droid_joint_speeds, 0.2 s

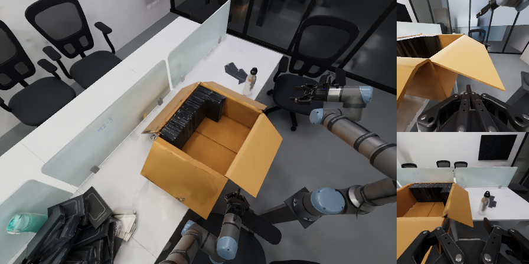R joints -119 -92 -120 -15 136 -37, 510 -686 329, 77 40 -50, 46 -89 0, 87. L joints -151 -124 -121 36 98 -4, 245 -169 132, 53 -70 -48, -79 -61 0, 0. Camera 172 115 1107, 43 -25 -87, -50 -87 0

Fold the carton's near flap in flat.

[0.00, 0.00, 0.00, 0.00, 0.00, 0.00, 0.00, -0.02, -0.19, 0.14, 0.25, 0.04, 0.02, 1.00]
